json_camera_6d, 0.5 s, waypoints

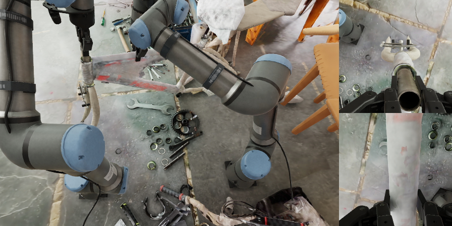R -147 -251 854, -24 56 79, 45 79 -42, 35. L -314 -231 717, -27 57 77, -45 -79 42, 26. Camera 1078, 0 -47 -88
{"right": {"position": [-0.147, -0.251, 0.854], "rotation": [0.861, -0.253, 0.440, 0.447, 0.789, -0.422], "gripper": 0.035}, "left": {"position": [-0.314, -0.231, 0.717], "rotation": [-0.848, 0.234, -0.476, -0.454, -0.785, 0.421], "gripper": 0.026}}

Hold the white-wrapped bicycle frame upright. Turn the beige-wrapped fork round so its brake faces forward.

{"right": {"position": [-0.154, -0.242, 0.863], "rotation": [0.865, -0.260, 0.428, 0.446, 0.789, -0.423], "gripper": 0.000}, "left": {"position": [-0.320, -0.223, 0.725], "rotation": [-0.851, 0.244, -0.465, -0.453, -0.789, 0.415], "gripper": 0.000}}
